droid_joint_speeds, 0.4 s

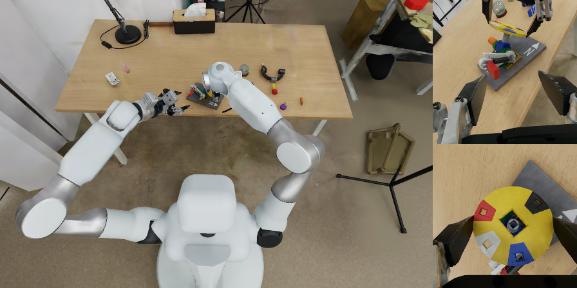R joints -88 -79 79 75 -122 29 60, 595 -9 73, 57 10 -81, -79 -22 -58, 86. L joints 58 48 -50 -109 -110 22 28, 495 109 112, 65 -58 -50, -76 -54 -36, 61. Camera -131 -18 877, 48 -1 -88, 0 -100 1

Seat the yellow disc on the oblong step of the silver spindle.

[-0.08, -0.04, 0.06, -0.01, -0.02, 0.06, -0.04, 0.25, 0.00, 0.00, 0.00, 0.00, 0.00, 0.00, 0.00, 0.40]
